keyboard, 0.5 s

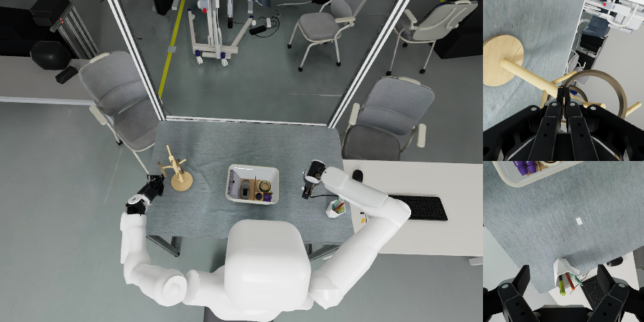R 331 1009 430, 18 97 13, 42 -20 88, 88. L -363 1113 517, 29 40 87, -21 -86 47, 5. Camera 1291, 2 88 48, 100 -2 0

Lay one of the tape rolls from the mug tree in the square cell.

L> a11 r6 s6 x5
